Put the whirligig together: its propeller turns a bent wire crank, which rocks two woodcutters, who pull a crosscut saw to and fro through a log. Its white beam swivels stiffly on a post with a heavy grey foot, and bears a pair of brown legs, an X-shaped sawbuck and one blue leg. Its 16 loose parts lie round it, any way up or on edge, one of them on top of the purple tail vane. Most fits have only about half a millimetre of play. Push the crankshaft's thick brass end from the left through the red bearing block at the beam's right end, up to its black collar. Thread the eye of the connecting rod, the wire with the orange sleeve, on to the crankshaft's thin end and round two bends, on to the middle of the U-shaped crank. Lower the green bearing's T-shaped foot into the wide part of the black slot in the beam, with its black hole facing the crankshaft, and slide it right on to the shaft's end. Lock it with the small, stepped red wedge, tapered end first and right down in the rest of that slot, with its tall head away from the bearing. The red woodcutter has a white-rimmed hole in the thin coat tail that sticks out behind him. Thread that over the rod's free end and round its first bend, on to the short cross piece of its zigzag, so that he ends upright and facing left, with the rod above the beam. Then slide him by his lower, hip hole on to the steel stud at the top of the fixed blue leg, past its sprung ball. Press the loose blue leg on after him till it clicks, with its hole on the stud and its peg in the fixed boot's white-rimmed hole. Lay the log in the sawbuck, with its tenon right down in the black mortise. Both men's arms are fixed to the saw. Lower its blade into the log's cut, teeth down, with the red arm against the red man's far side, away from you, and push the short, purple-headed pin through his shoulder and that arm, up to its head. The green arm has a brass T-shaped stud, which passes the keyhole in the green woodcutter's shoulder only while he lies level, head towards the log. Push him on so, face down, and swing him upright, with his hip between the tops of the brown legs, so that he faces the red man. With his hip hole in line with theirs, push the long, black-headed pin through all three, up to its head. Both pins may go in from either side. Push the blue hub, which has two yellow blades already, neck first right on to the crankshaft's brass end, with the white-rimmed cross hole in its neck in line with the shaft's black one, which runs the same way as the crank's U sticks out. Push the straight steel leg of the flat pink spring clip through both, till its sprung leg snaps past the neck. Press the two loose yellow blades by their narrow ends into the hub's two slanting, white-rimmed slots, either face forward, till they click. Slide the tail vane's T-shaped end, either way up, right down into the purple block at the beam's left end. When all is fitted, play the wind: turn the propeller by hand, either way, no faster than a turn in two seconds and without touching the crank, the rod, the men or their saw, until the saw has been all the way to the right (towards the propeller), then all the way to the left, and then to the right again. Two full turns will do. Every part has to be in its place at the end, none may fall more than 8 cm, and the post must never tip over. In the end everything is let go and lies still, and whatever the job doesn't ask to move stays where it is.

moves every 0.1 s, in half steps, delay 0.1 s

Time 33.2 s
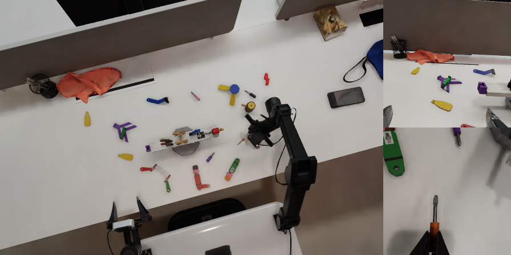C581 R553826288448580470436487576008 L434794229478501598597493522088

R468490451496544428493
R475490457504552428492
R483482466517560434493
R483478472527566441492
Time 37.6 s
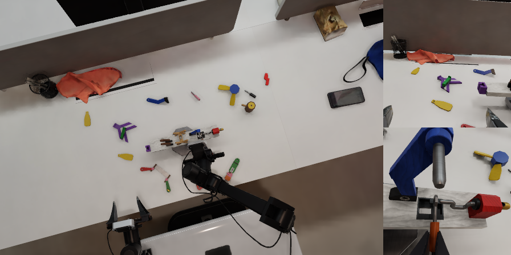C581 R508815285501557582595473518008 L434794229478501598597493522088

R502496501
hold
hold
hold
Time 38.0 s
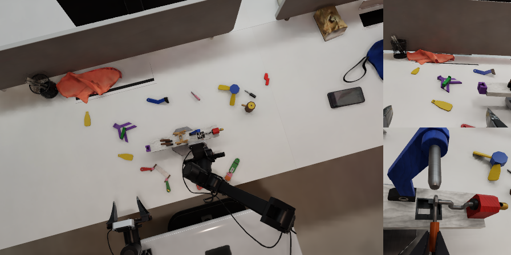C581 R508814286501557582595473518008 L434794229478501598597493522088

hold
R502502499
hold
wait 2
R500500500
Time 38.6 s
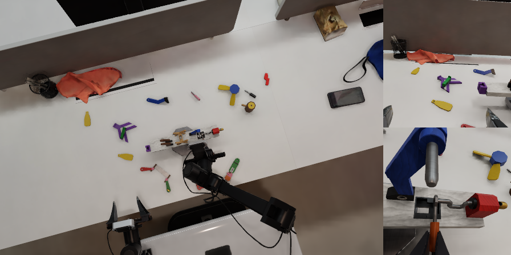C581 R508814286501558582595473518008 L434794229478501598597493522088

R502500501
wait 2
R502500501
hold
R502500501
R502500501
R504500501
hold
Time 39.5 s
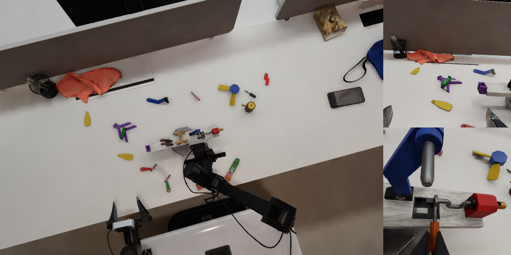C581 R509814286501558582595473518008 L434794229478501598597493522088

hold
hold
R502500499
hold
hold
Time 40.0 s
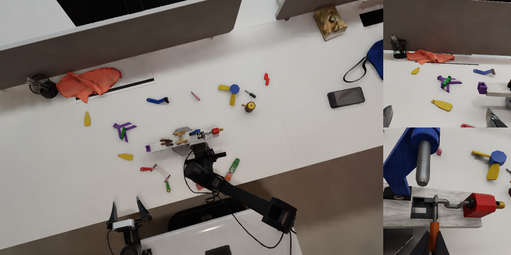C581 R510814286501558582595473518008 L434794229478501598597493522088

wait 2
R506500502
R512500503
R512500503499498502492
R508500502497500512492
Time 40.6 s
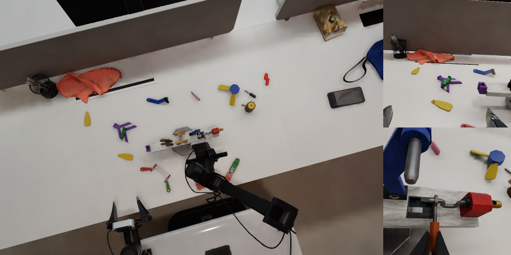C581 R511814286500558582595474518008 L434794229478501598597493522088

R502500501494502519492
R499500502495502526492
R498500499494504527492
R496500501494504527492
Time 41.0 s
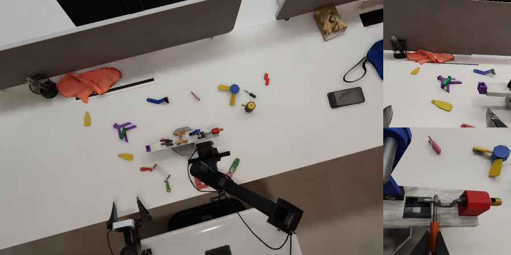C581 R512814286493560580597486518008 L434794229478501598597493522088

R496500501493504525492
R498500501493504525492
R496500499495504526492
R496500499495504526492
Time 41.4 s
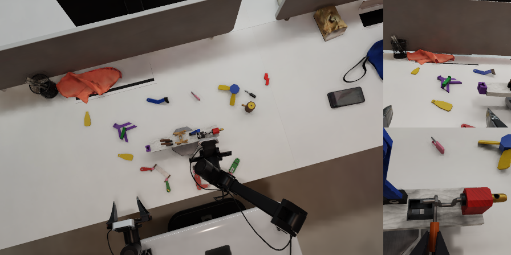C581 R512814286486561578599502516008 L434794229478501598597493522088

R498500499495504526492
R498498499493502525492
R498500499493504523492
R496500501493504523492
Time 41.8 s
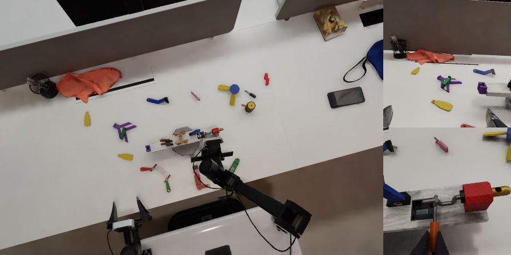C581 R511814286478561576598517514008 L434794229478501598597493522088

R496500501495504524492
R498500499495504524492
R498498499496502522492
R498498501494502521492
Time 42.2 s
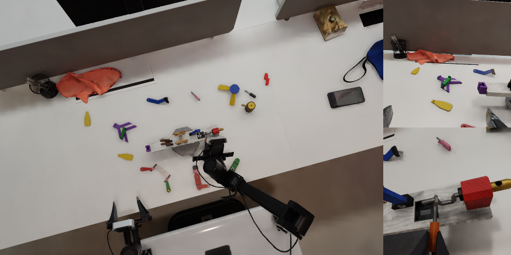C581 R511814286471560575595530512008 L434794229478501598597493522088

R498500501494504521492
R498500501494504521492
R498500499496504522492
R498498499496504522492
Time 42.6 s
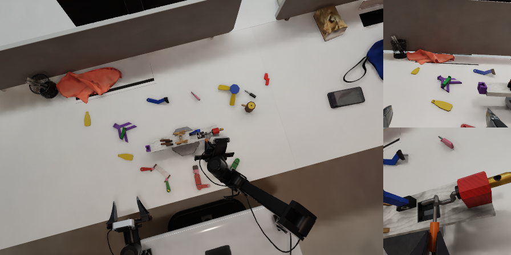C581 R511814286465559573590542509008 L434794229478501598597493522088

R498498501496504522492
R498498501494502521492
R498498501494502519492
R498498501494502519492
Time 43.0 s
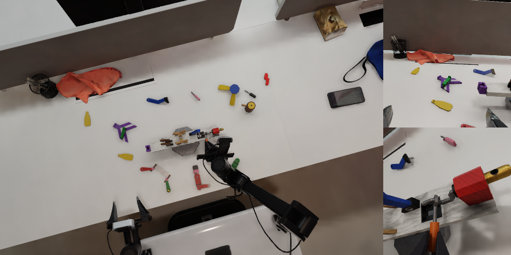C581 R511814286460556572585553506008 L434794229478501598597493522088

R498498499496504520492
R498498499496504520492
R498498501494502519492
R498498501494502519492
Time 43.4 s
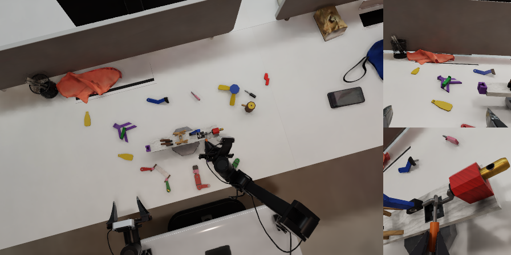C581 R511813286455553571578562503008 L434794229478501598597493522088

R498498499494502519492
R498498499497502518492
R498498501497502518492
R498498501495504517492
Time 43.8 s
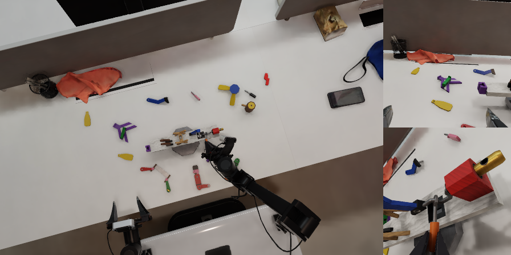C581 R511813286450550571571571500008 L434794229478501598597493522088

R498498501495504517492
R498500501495502517492
R499500502497502518492
R499500502497502518492
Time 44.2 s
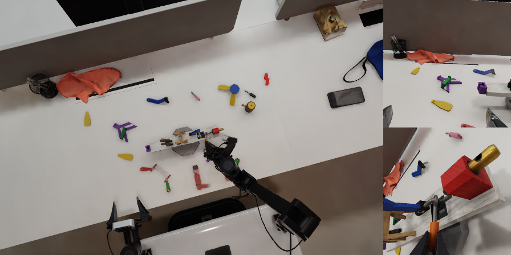C581 R511813286446546570563578497008 L434794229478501598597493522088

R498500501496502515492
R498500501496502515492
R498502501496502515492
R499502502496502515492
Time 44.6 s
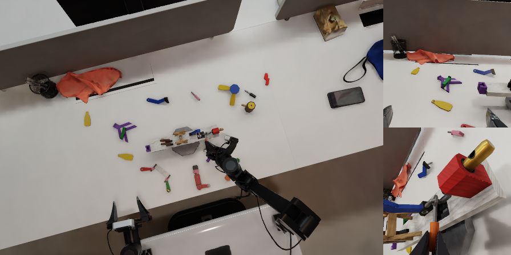C581 R511813286443543570555583495008 L434794229478501598597493522088

R498502501496502515492
R498502499496502515492
R498502499498502516492
R498504499497502510492
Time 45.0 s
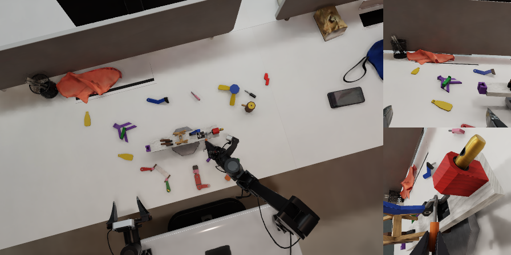C581 R511812286440539570547588492008 L434794229478501598597493522088

R499504502
hold
hold
hold
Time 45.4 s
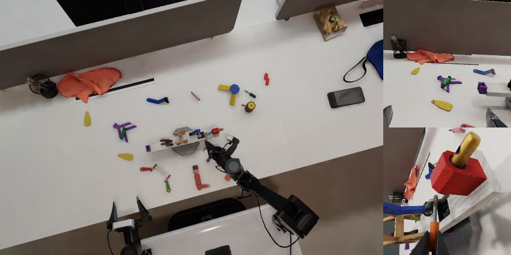C581 R511813286440538570546588491008 L434794229478501598597493522088

hold
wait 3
R500498500
R498498499497498497492
R500498500495498495492
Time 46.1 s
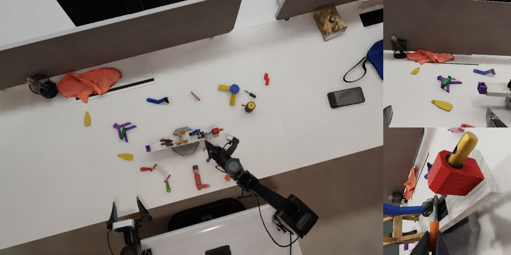C581 R511813286440539569546588491008 L434794229478501598597493522088

R501498498495498495492
R501498498495498495492
R500498500495498495492
R500498500495498495492
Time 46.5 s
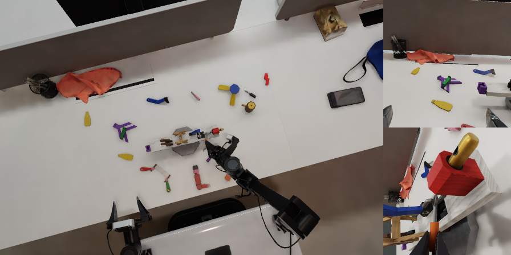C581 R511813286440543568549586488008 L434794229478501598597493522088

R501498498495498495492
R501496498495498495492
R501498498495498495492
R501498498496498493492
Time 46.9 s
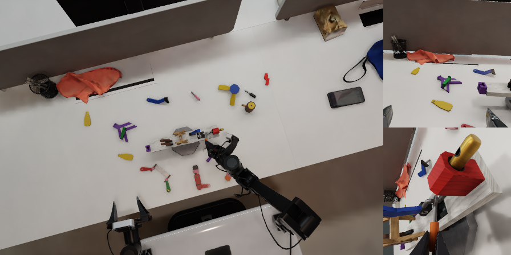C581 R511813286441547566551585486008 L434794229478501598597493522088

R501498498497498489492
R501500498500496485492
R501502498503496482492
R501502498505496483492
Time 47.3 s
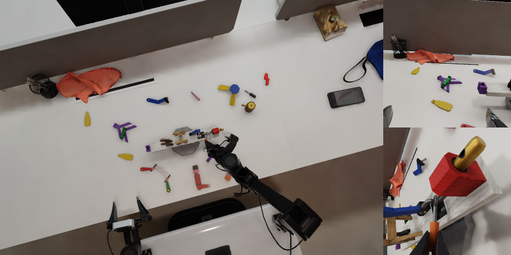C581 R511813286444551565557581486008 L434794229478501598597493522088

R503502497506496481492
R503502497506494481492
R502502499506494481492
R502500499506496481492
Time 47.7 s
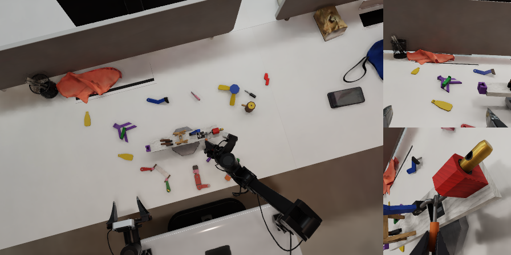C581 R511813286447555565565575490008 L434794229478501598597493522088

R503502497504496480492
R503502497504496478492
R503502497504496478492
R502504499506494479492
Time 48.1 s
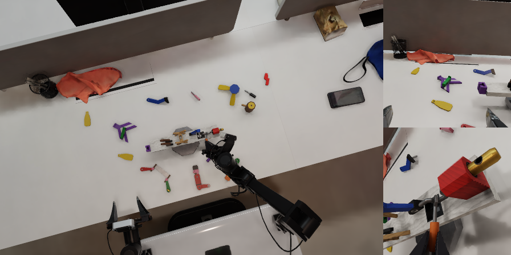C581 R511813286452559565573568493008 L434794229478501598597493522088

R504506499506494479492
R504506499504496478492
R502504499504496478492
R503504497505496476492
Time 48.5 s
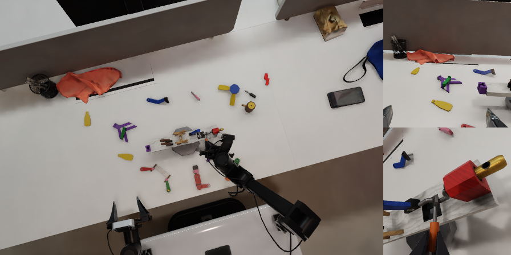C581 R511814286457562565581559498008 L434794229478501598597493522088

R505506497505494476492
R505504497505494476492
R504504499505494476492
R505504497505496476492
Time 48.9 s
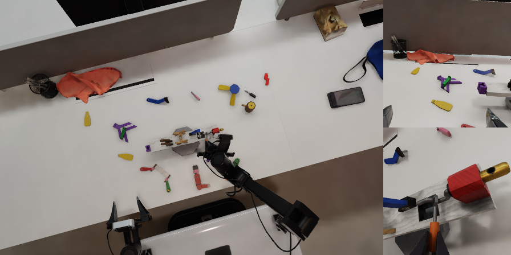C581 R512814286462565566587549502008 L434794229478501598597493522088

R507506498505496474492
R507506498505494474492
R507504498505494474492
R504502499505496483492
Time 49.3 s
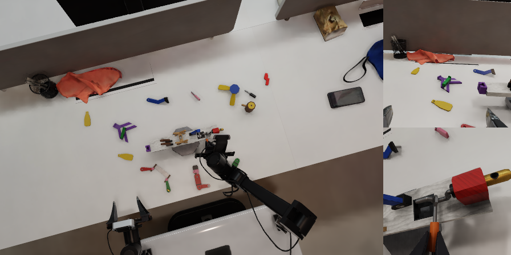C581 R512815286469568567593536506008 L434794229478501598597493522088

R502502499503498490492
R504502499
hold
hold
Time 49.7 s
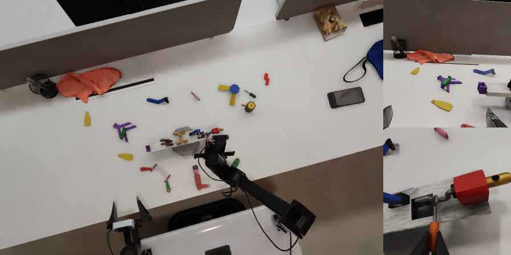C581 R512815286471568567594533507008 L434794229478501598597493522088

R502500499503498488492
R504502499504496480492
R504502499505496476492
R506504500505496476492
R505504497505494474492
